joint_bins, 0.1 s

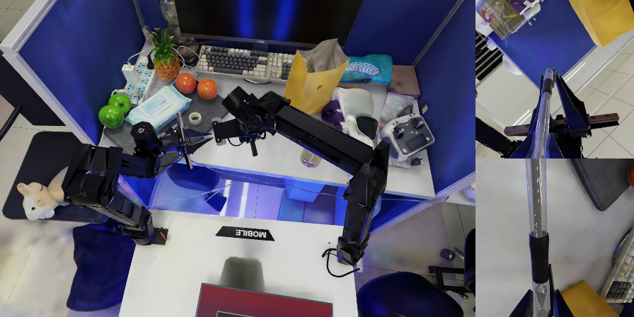R joints 55 106 99 -57 18 -59, 309 26 185, 46 15 -88, 82 29 48, 14. L joints -2 84 18 66 69 -139, 273 134 178, 33 -95 0, 73 25 63, 8. Camera -176 14 894, 47 3 -88, 9 -100 1

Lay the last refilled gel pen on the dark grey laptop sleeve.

122 121 120 131 126 122 0 128 129 128 130 128 127 0
